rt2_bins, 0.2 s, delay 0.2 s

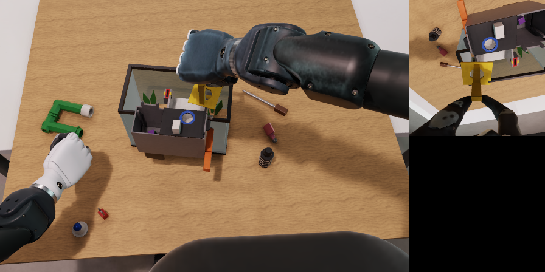R 495 17 335, 35 -13 -93, 36 93 1, 10, tips 11 100 172, 12 132 180, -3 97 122, -22 100 124, -41 101 123. L 476 314 121, 65 43 -62, 55 -83 0, 21, tips -10 97 174, -10 139 186, 4 98 123, 23 100 124, 41 103 123. Camera 109 34 886, 45 -2 -89, -5 -100 0

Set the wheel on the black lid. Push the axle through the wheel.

0 123 144 129 127 128 135 255 128 128 128 128 128 128 128 128 128 128 128 128 128 128 128 129 134 116 128 128 136 207 128 128 128 128 128 128 128 128 128 128 128 128 128 128 128
